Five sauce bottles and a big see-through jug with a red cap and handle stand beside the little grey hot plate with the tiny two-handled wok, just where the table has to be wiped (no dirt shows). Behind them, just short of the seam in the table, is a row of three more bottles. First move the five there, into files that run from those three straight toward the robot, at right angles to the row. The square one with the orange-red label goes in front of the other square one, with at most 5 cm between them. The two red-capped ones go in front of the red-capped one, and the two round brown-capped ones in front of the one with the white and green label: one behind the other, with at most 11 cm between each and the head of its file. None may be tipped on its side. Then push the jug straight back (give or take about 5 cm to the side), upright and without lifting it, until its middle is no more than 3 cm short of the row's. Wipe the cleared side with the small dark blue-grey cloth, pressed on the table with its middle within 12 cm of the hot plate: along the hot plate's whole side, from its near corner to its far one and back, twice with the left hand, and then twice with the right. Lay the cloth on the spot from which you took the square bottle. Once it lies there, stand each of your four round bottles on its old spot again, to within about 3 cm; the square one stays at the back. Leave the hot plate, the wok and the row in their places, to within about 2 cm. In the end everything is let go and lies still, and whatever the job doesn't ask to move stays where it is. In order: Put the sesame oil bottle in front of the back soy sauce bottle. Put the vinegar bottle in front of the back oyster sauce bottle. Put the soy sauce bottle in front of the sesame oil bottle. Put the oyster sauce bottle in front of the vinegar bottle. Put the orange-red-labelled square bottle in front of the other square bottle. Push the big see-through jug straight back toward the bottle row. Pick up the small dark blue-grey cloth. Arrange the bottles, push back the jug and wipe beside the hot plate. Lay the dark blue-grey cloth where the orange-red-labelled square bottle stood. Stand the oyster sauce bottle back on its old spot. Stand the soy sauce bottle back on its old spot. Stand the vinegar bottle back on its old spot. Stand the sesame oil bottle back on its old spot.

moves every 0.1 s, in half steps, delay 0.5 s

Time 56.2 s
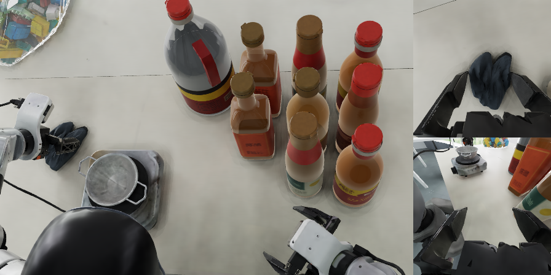C564 R491691294429545555559494581080e533647230 L385705348516589543593501463072e382655287

L611436447498552496490
L611454435496556498490
L611460431496558498490
L610474423496560498490
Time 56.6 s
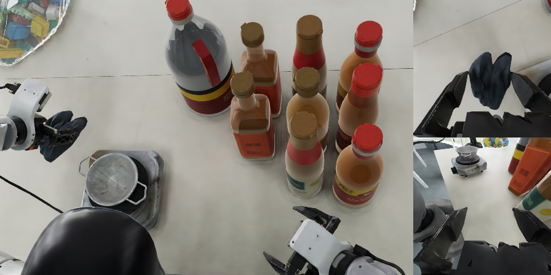C564 R491691294429545555559494581080e533647230 L392690347519588543589503455072e380648286

L607482419496560498490
L607496411494562499490
L604502409496562498490
L598516406496558498490e522502530
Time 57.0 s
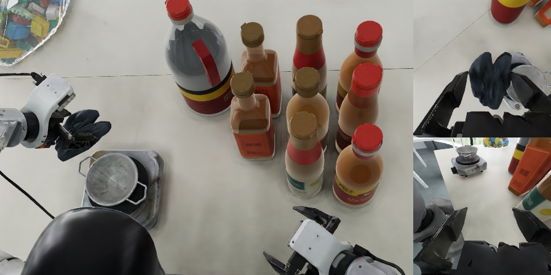C564 R491691294429545555559494581080e533647230 L412676338533588535569502428072e381642286

L596522406498556498490e528506535
L590538407494550499490
L587552403492546497490
L571566413494534501490
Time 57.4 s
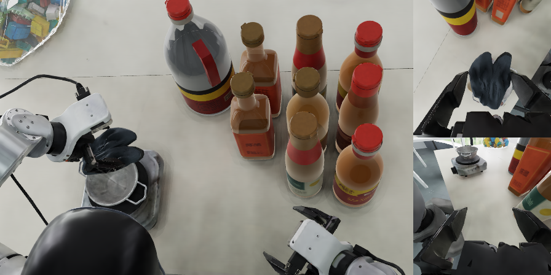C564 R491691294429545555559494581080e533647230 L430673325543588520539502408072e383641290

L565574416494530501490e544532533
L556588425494520501490e539538524
L551598434494514499490
L540598447492508499490
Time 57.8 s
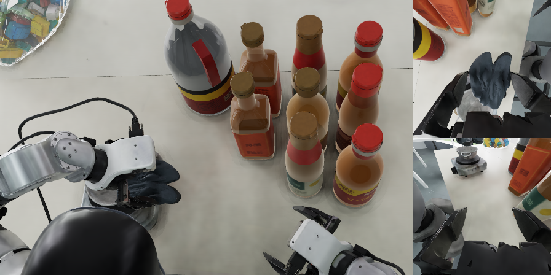C564 R491691294429545555559494581080e533647230 L445676312548588507510503401072e387642295

L527586471
L513556490
L508534497
L506518497
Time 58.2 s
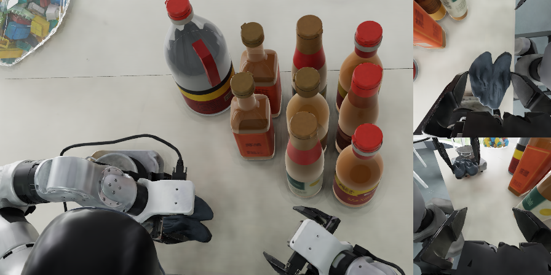C564 R491691294429545555559494581080e533647230 L458690297548588497491502400072e396651302

L505516493e500500500
L507510491e500496502
L505504491
L505502491
